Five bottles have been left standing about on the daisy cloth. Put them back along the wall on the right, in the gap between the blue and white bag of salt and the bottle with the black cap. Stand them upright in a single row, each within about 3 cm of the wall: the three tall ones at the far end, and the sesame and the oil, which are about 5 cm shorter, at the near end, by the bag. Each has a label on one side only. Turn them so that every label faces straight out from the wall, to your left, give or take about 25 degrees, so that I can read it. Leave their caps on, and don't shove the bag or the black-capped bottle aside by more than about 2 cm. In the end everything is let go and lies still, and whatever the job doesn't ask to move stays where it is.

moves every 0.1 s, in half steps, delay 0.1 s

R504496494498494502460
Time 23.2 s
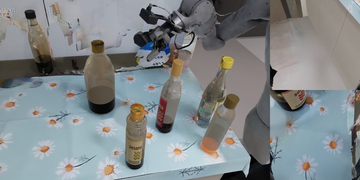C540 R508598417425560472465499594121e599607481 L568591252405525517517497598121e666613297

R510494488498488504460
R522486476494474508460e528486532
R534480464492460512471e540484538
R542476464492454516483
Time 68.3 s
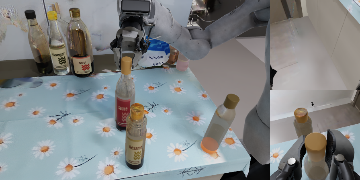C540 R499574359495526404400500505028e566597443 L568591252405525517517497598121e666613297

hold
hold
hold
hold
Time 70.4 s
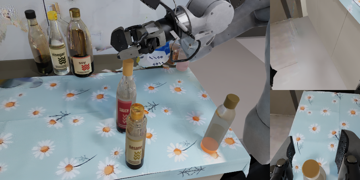C540 R491564361408529472471500596060e565596436 L568591252405525517517497598121e666613297

R524560502502536502500e549548434
R516542500500524502500e559552435
R518542492498512494500
R508520498498506496500
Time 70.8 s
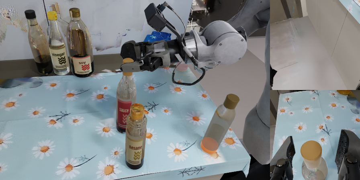C540 R494572362403525495494498600060e572602427 L568591252405525517517497598121e666613297

R502508498e514510490
R500504500e510508494
R500504500
hold
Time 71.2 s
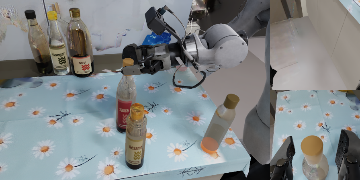C540 R495574362404526497496499600060e574604424 L568591252405525517517497598121e666613297

hold
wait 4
R502500500500500500460
R500500500500500500460
R500500500500500500460
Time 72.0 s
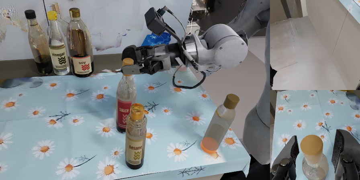C540 R495574362404527497496499600039e574604424 L568591252405525517517497598121e666613297

R500500500500500500470
R500500500500500500473
R500500500500500500473
R500500500500500500473
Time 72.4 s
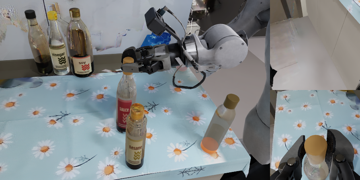C540 R495574362404527496496499600027e575604424 L568591252405525517517497598121e666613297

R500486500
R500470500
R504466512500498502490e518510478
R508466526498496504490e526520490
R516482550496492502490
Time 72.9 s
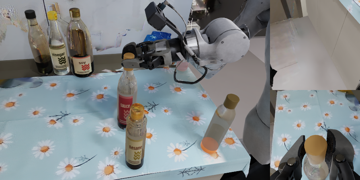C540 R495571364404528496495497600027e576605423 L568591252405525517517497598121e666613297

R521488570496490502490
R523492600498486504490e543546570
R523494618500480504490e557548587
R519496630496472504490
